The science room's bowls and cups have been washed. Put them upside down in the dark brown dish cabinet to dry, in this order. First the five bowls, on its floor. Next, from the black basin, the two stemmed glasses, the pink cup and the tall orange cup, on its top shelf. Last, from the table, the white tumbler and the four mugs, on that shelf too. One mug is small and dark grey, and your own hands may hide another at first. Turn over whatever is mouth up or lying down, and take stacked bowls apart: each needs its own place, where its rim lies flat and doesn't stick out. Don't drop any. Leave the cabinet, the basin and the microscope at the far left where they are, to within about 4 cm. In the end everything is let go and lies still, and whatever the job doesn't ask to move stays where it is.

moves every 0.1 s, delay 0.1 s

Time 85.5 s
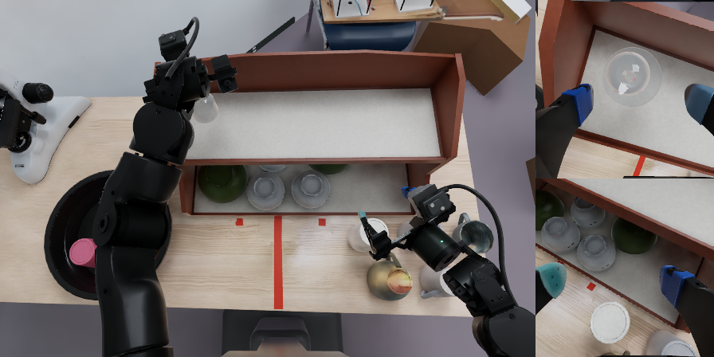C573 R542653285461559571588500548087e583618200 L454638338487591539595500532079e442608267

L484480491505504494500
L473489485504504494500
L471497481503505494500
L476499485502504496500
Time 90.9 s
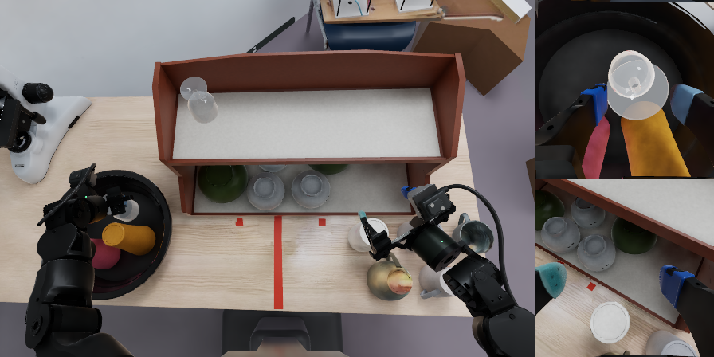C573 R542653285461559571588500548087e583618200 L390693294494597524597500524052e414627234

L500498502501500500460
L500493502
L501487502
L499483500
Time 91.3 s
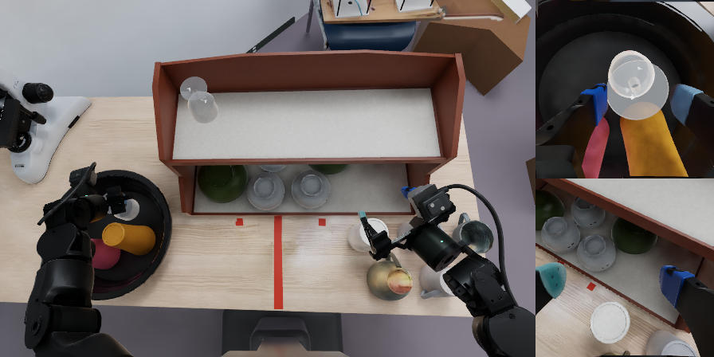C573 R542653285461559571588500548087e583618200 L390691295494597525597500523052e414626234

L498483500
L499490500
L500496501
hold
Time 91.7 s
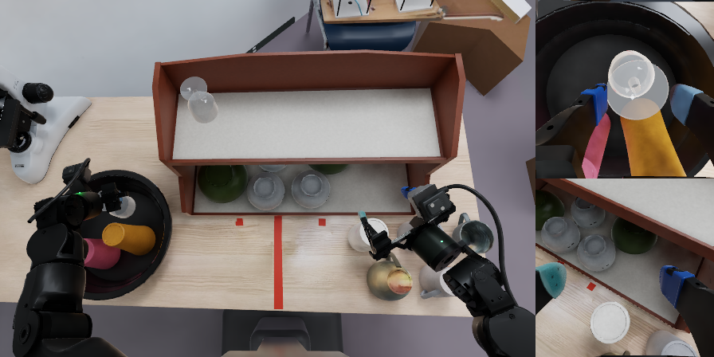C573 R542653285461559571588500548087e583618200 L390687295493596525597501523052e412624232

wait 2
L501489501
L502478502501501500490
L507464505503502501490
L511457506503503501490
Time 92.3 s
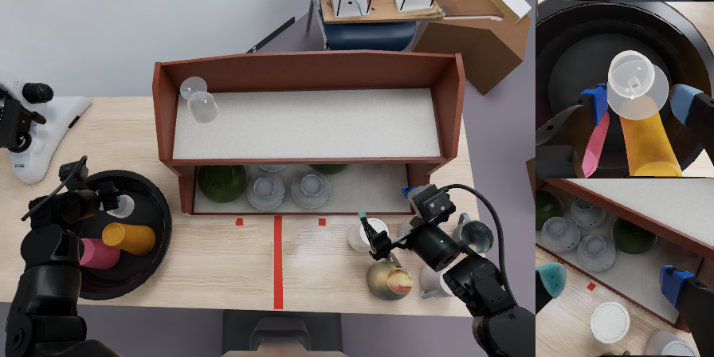C573 R542653285461559571588500548087e583618200 L391679296493596526597501523052e410621230

L518454508504505501490
L519453508505504501490
L522453509505504501490
L523453509505504501490e498494499
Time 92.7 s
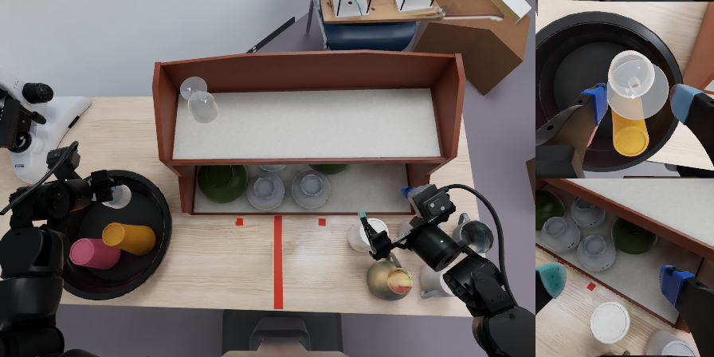C573 R542653285461559571588500548087e583618200 L398662297494595529598501519052e407616227

L526452510507505500490e499496501
L527453509508504500490
L528455508507504500490
L530455508508504500490
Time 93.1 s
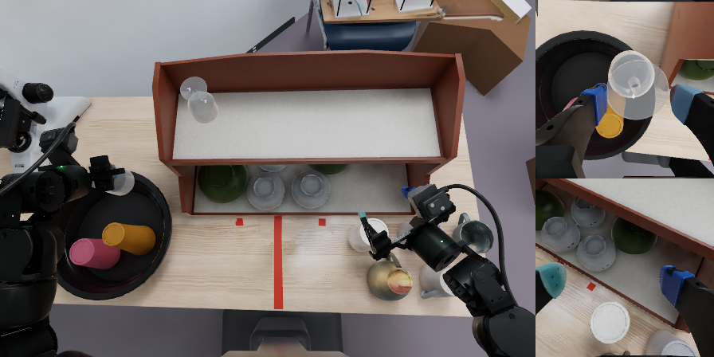C573 R542653285461559571588500548087e583618200 L409645300496593536599499514052e406614229

L533456508508504500490
L535459508508505499490
L539464511508506498490
L541469512507506498490e506492521
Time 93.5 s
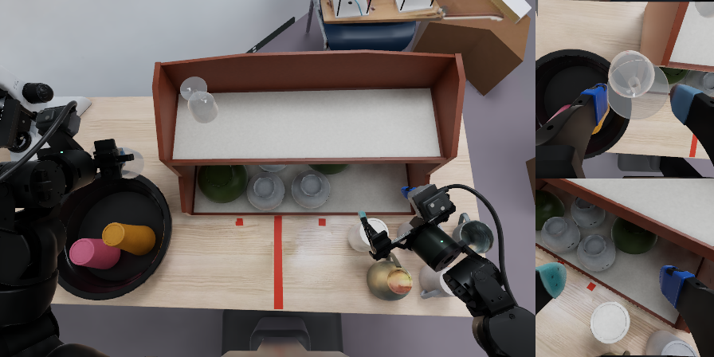C573 R542653285461559571588500548087e583618200 L422629303499589546600496509052e408612234

L541479513504506497490e507491523
L537486514502505498490
L531492513501504499490
L528499516498504499490
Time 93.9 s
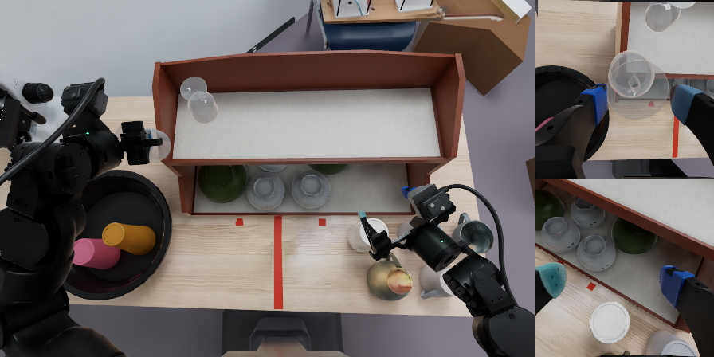C573 R542653285461559571588500548087e583618200 L437623308506587548600493501052e412611243

L527506520495503499490e515491525
L519506515496502500490
L510512516494501502490
L506519520491501504490
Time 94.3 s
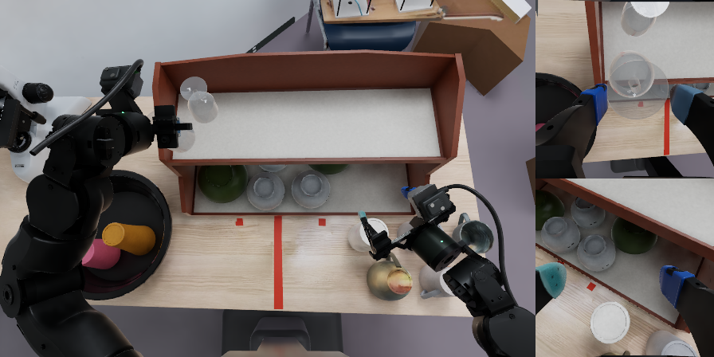C573 R542653285461559571588500548087e583618200 L444626315507590542600493499052e417609251

L506518515491501503490e513490516
L501516511492500503490e509487511
L495513512493500505490
L496515511493500505490
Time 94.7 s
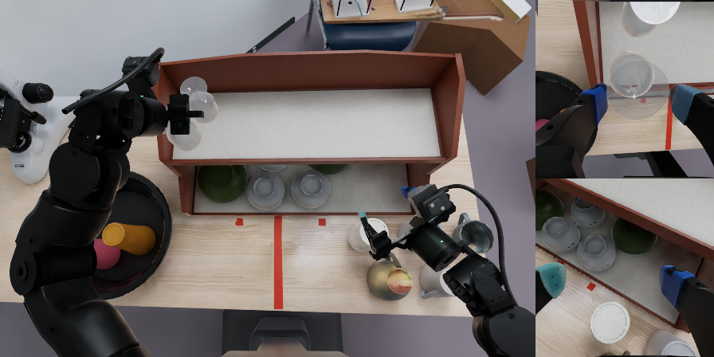C573 R542653285461559571588500548087e583618200 L445634320503595530600497498052e422607256

L500513506496500503490
L498511502
L499510501
L499510500e499497500
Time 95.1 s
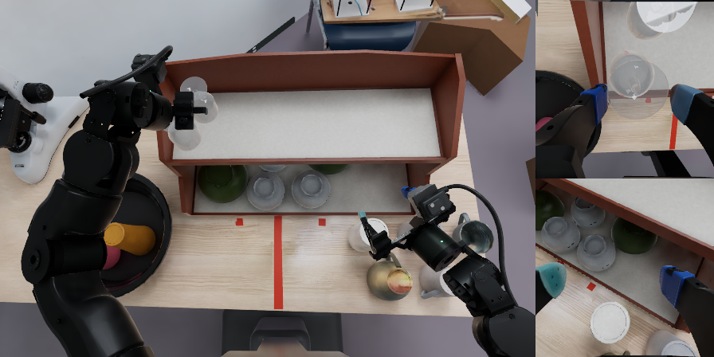C573 R542653285461559571588500548087e583618200 L445638322501596527600499498052e424606259

L499508501e498495500
L497506501
L498505501
L499505500
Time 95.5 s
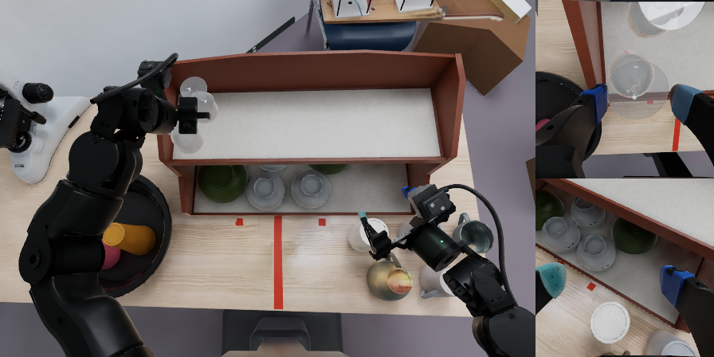C573 R542653285461559571588500548087e583618200 L445641322501596527600500497052e424606258

L499504500499500500528
L499502500499500500528
L499501500499500501524
L500501499500500501506
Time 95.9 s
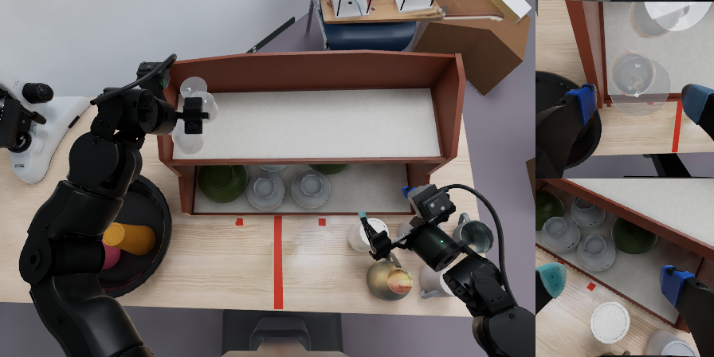C573 R542653285461559571588500548087e583618200 L445642322501597526600500498078e423607258

hold
hold
hold
hold
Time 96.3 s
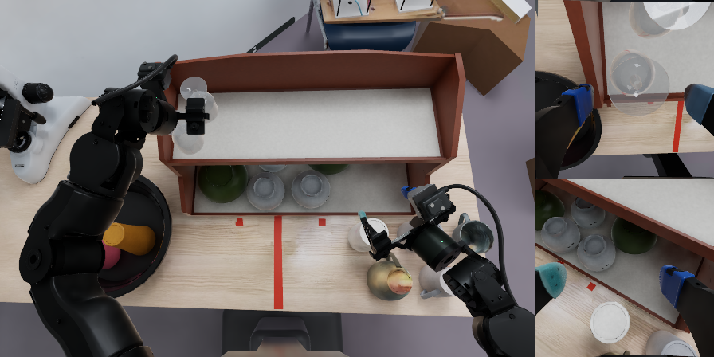C573 R542653285461559571588500548087e583618200 L445642322500597526600500498079e423606258

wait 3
L501494500
L501489499
L502480499
L503475498
L497480494505501496500
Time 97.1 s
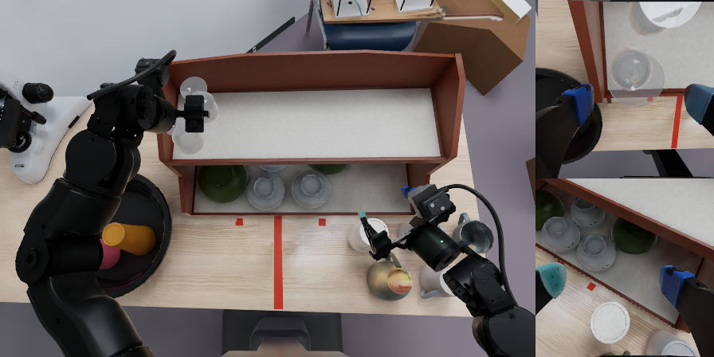C573 R542653285461559571588500548087e583618200 L445636321500597525600501498079e422605257

L492488489510501493500
L479497482511499493500
L477502477510501493500
L479503480508501495500
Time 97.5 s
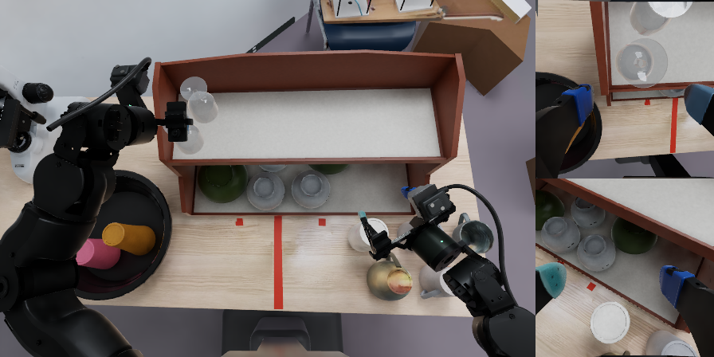C573 R542653285461559571588500548087e583618200 L439634315509592539600492497079e414605248

L478507481506499498500
L477511481505499498500
L475512481503498499500e488505469
L475512482502498500511e491504472
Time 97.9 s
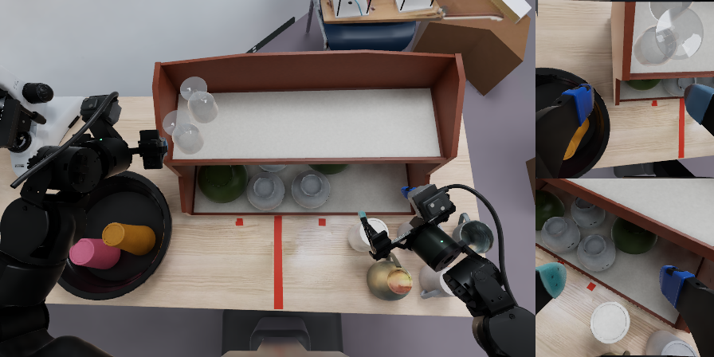C573 R542653285461559571588500548087e583618200 L429637307510589545599489499079e406606234

L476514482502498500511
L475514483501498501506
L475514483501498502500
L475515482501497501500
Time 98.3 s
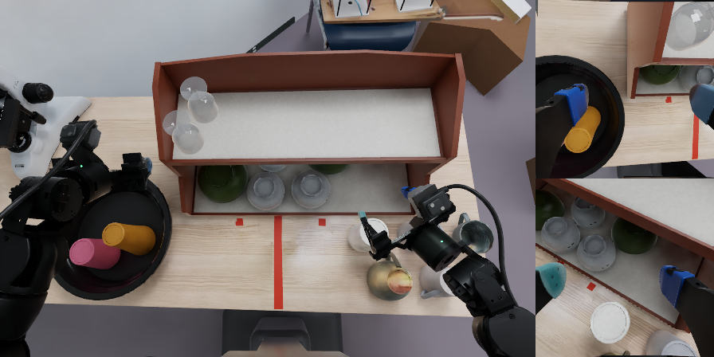C573 R542653285461559571588500548087e583618200 L420643301508587548600490500089e404605223

L476515482500497501500
L477515482500498501500
L475517479500498502500
L475516479500497502500
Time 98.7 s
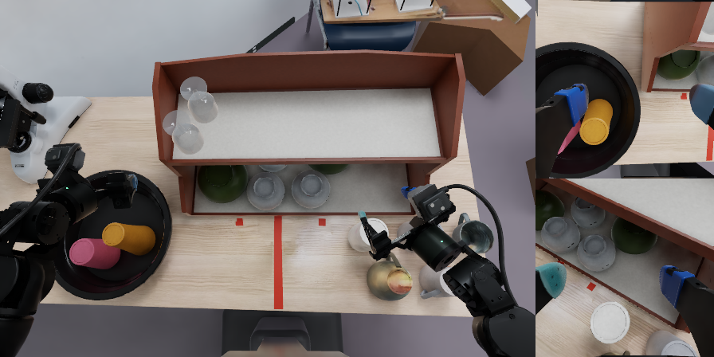C573 R542653285461559571588500548087e583618200 L412648295505587549600492504089e403606215

L470519476501496502500e509538472
L468521472500495501500e512542470
L475517477500495499500
L477512481502497501500
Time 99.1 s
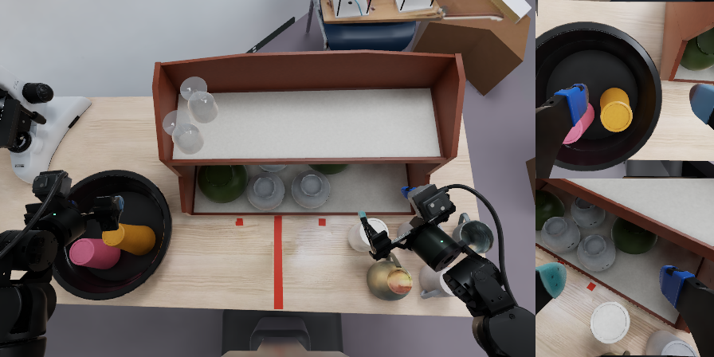C573 R542653285461559571588500548087e583618200 L402655286502587550600494507089e406615206

L475514479502497501500
L477515478500496500500
L477514478501496501500
L477515478502496502500
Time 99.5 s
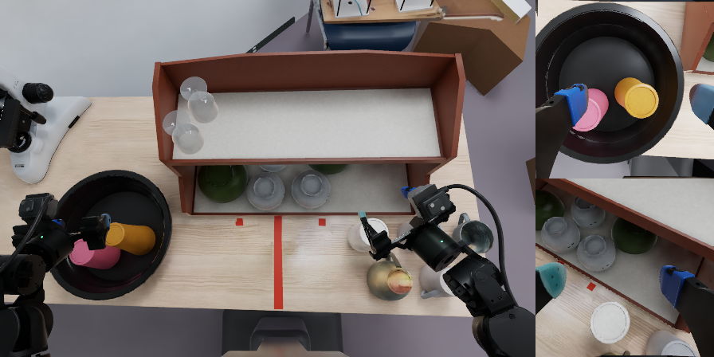C573 R542653285461559571588500548087e583618200 L393660278498586552599496510089e410620199

L478516477501495501500
L479516478501496500500
L478518477502496501500
L480518477501495501500
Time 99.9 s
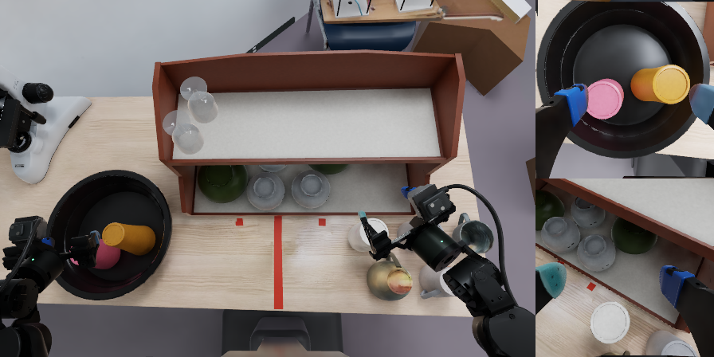C573 R542653285461559571588500548087e583618200 L385667270494584553599498514089e413622195

L485520482501495501500
L488518488502496501500
L492519489501497500500
L494515492501497500500
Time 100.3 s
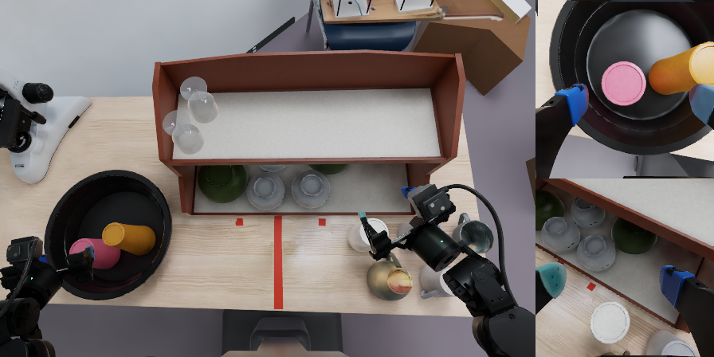C573 R542653285461559571588500548087e583618200 L380675264489584554598500520089e415624192

L497509496
L499508499e497496500
L499508501502499500500e496495501
L498509499
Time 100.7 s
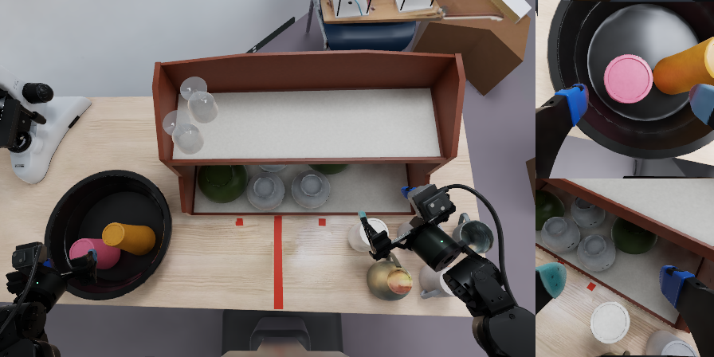C573 R542653285461559571588500548087e583618200 L379678263489582556598499521089e416625192

L499509497500498501500
L499508499
L500507501
L499506500
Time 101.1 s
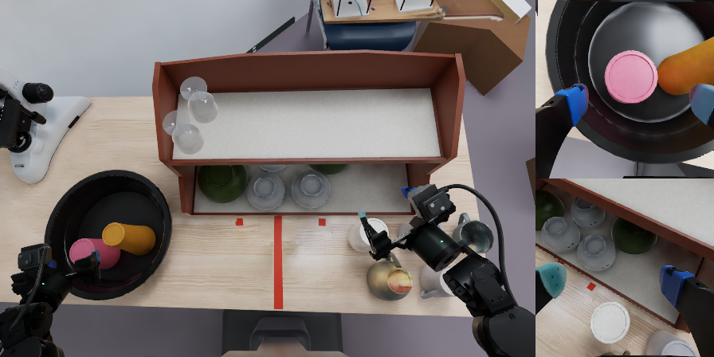C573 R542653285461559571588500548087e583618200 L379681263487582555597500522089e415625192

L499503500
hold
hold
hold
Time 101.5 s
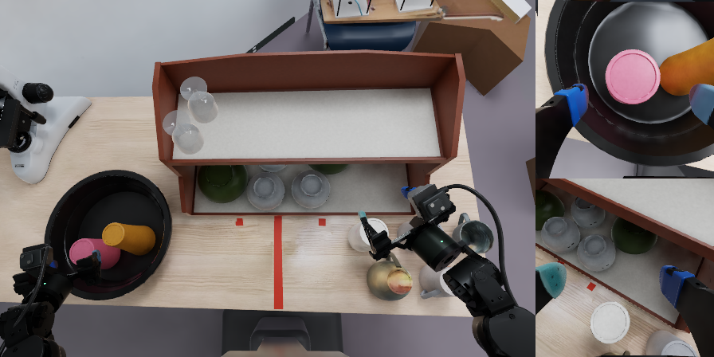C573 R542653285461559571588500548087e583618200 L379682263487582555597500523089e415626194

hold
L500510504
L499519508
L499522509
L498521508
L499512505
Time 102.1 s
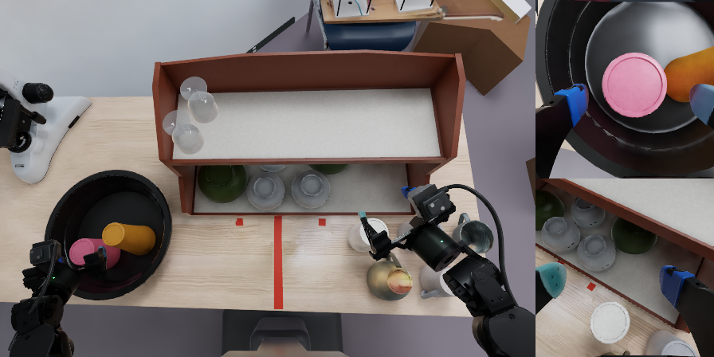C573 R542653285461559571588500548087e583618200 L378690266486582556597501523089e416629198

L499509503
L498509504
L499507503500499500460
L500503500500499500460e497497502
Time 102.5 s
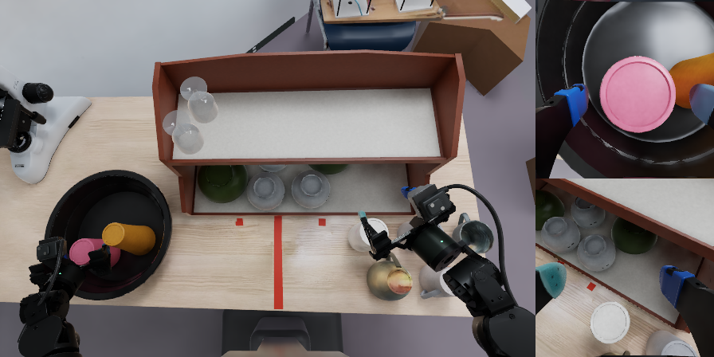C573 R542653285461559571588500548087e583618200 L378693267487582556597500523076e416631201

L500501500500500500460e497496500
L500500499500501500460
L499500499500500500460
L499500499500500500460
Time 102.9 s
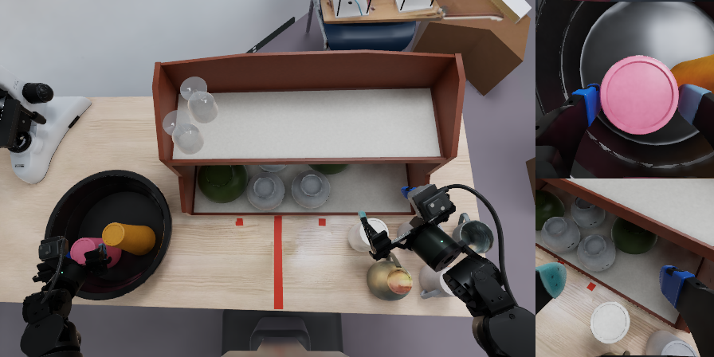C573 R542653285461559571588500548087e583618200 L378693268487582556597500523064e415630201

L499493499
L499487499
L500484501
L499482503
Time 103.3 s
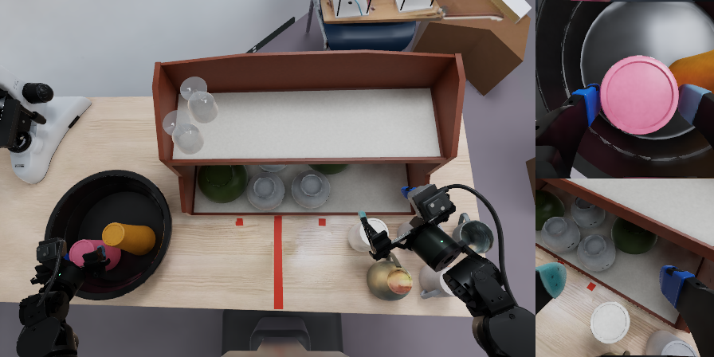C573 R542653285461559571588500548087e583618200 L378690267487582555597500523064e415629200

L499489501
L499495501
L500498501
L500498502
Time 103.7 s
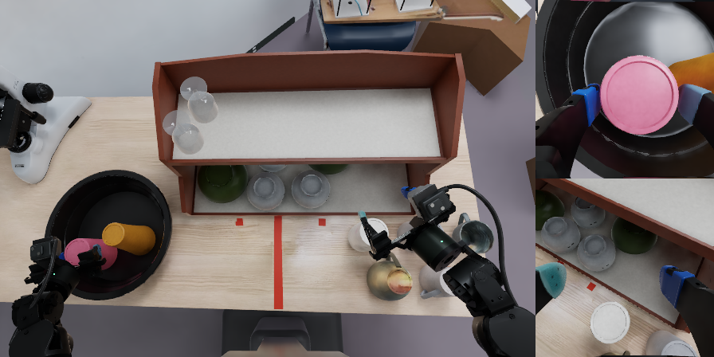C573 R542653285461559571588500548087e583618200 L378688267487582556597500523064e414628199

L500498502
L499498501
hold
hold
hold
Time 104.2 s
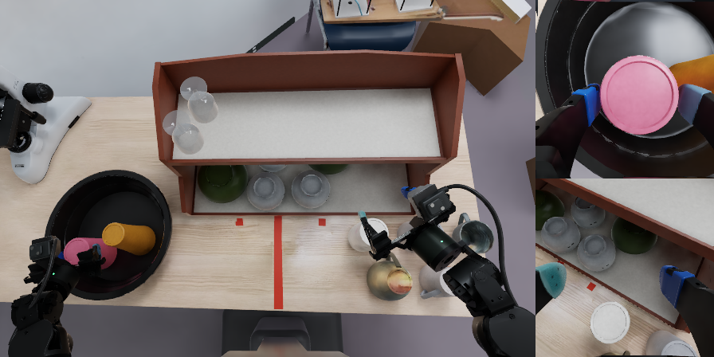C573 R542653285461559571588500548087e583618200 L378688267487582556597500523064e414627198

hold
L500491503500500501490
L499481505501500502490
L498469512503500504490
L498464516503500505490
L502459521504501505490
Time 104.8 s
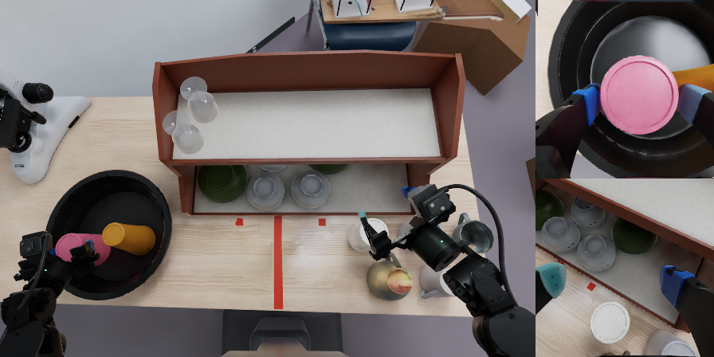C573 R542653285461559571588500548087e583618200 L377677271483580557597503524064e413625197

L505457524505501505490
L510458525505501504490
L514459525504501504490
L521462525504502503490
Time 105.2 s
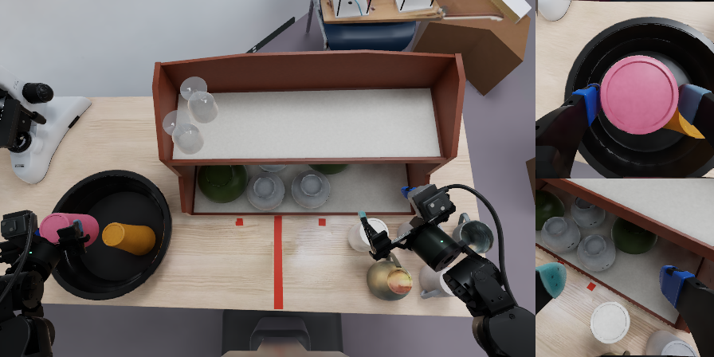C573 R542653285461559571588500548087e583618200 L380661280478576561597508524064e411622199

L527464525504502501490
L531471520503503499490
L532477516503503498490
L527484511502502498490
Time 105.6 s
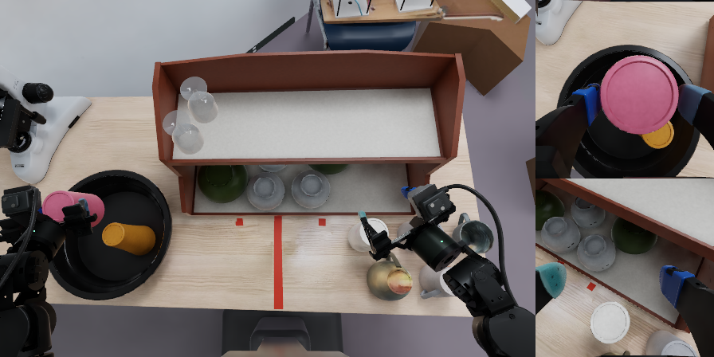C573 R542653285461559571588500548087e583618200 L391650288480574564597506522064e409620202

L529487510501503498490
L534490508500503497490
L532491508501503497490
L532493507501503497490
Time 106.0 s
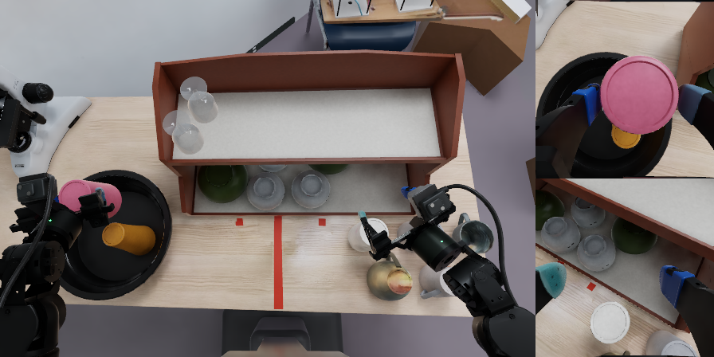C573 R542653285461559571588500548087e583618200 L403645291485574566598502520064e408619204

L535494505500503496490
L533494504500504497490
L532493504501504497490
L535494503500504496490
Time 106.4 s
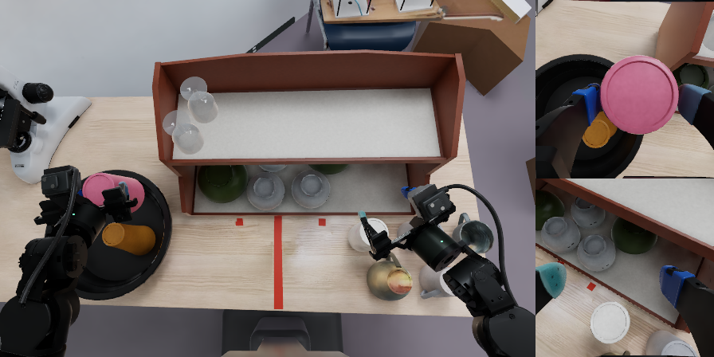C573 R542653285461559571588500548087e583618200 L415643293491574566599497516064e407618207

L533494503500505496490
L532493503501505496490
L534492502501505496490
L532492502501505496490
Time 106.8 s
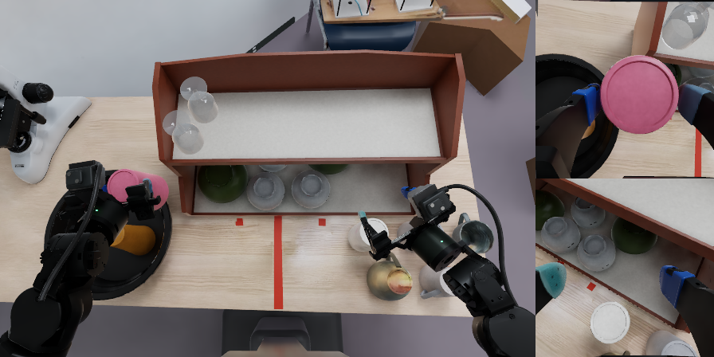C573 R542653285461559571588500548087e583618200 L429641293500575566599491510064e406617212

L532490504502506496490e505514517
L534489505501507496490e508520521
L533489506502507495490
L530489510502506496490
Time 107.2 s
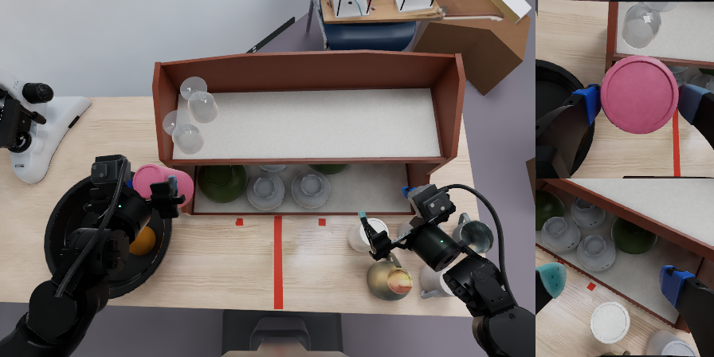C573 R542653285461559571588500548087e583618200 L442637295510574567599485502064e408621220

L532490513500507496490
L529490513500506496490
L526491518501505497490e516512533
L527493523500505499490e520511537
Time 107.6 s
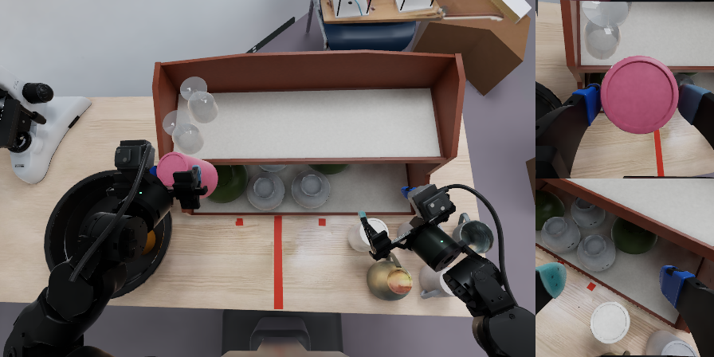C573 R542653285461559571588500548087e583618200 L453634300518573566598481494064e412624231

L526495521499504499490
L523495524499503500490
L522497528499502501490
L520498526499502501490
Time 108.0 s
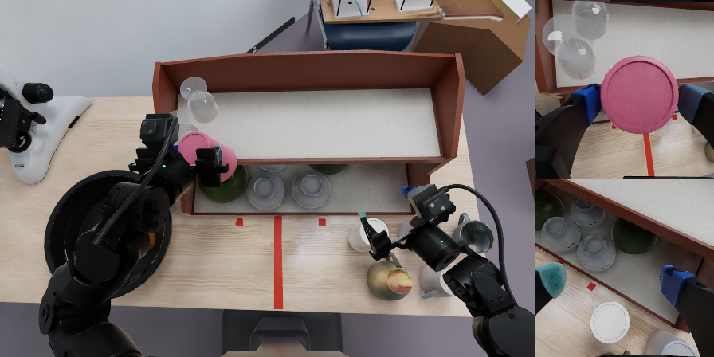C573 R542653285461559571588500548087e583618200 L462632309521574563598480490064e419626244

L519500526498501502490
L518500530498500504490
L517500528499500503490
L516502528499499504490
